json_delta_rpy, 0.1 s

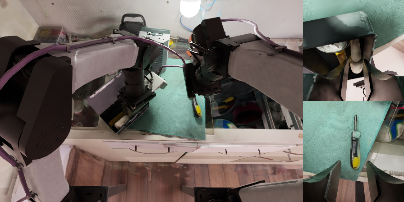R 313 -153 75, 30 3 -95, 14 -99 1, 46. L 264 73 37, -21 0 -98, -74 -65 16, 26. Camera 59 -13 567, 43 2 -90, 1 -100 -2

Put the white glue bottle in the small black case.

{"right": {"position": {"x": 6.1, "y": -0.5, "z": -6.6}, "rotation": {"roll": 0.1, "pitch": 0.2, "yaw": 0.1}}, "left": {"position": {"x": 0.6, "y": -0.4, "z": 7.3}, "grip": 0.29}}
